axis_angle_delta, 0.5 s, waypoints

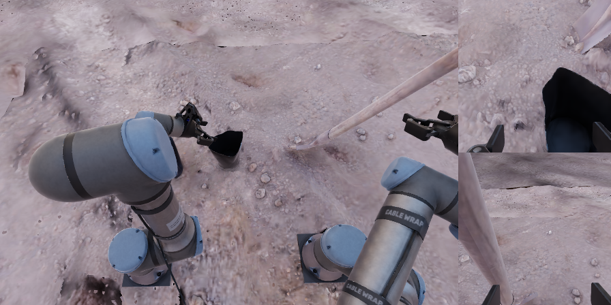R 263 -475 531, 87 6 -48, 7 -100 -1, 88. L 477 87 188, 34 -66 -67, -89 -45 0, 87. Camera -143 7 1046, 52 1 -86, -2 -100 -2

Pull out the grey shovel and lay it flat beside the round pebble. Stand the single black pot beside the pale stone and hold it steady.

right position: 0.4 6.4 1.6; rotation: 0.19 -0.86 0.47 16.7
left position: 0.0 0.0 0.0; rotation: -0.22 -0.06 -0.97 0.1
